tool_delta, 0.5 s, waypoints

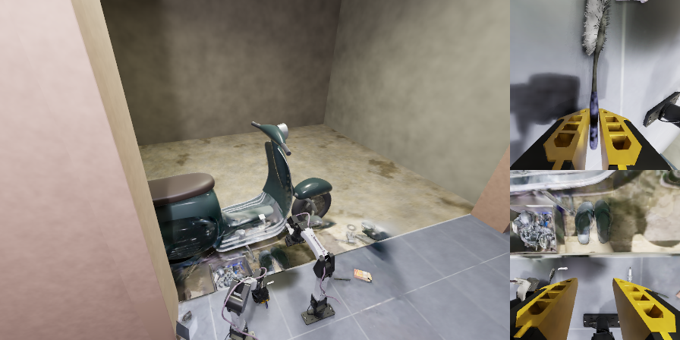R 248 1187 1128, -11 93 34, 95 0 31, 46. L 67 1431 893, 44 89 10, 88 -45 15, 10. Camera 1635, 0 49 87, 100 0 0

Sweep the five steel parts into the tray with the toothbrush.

R500500500500500500501 L521389451498478537490
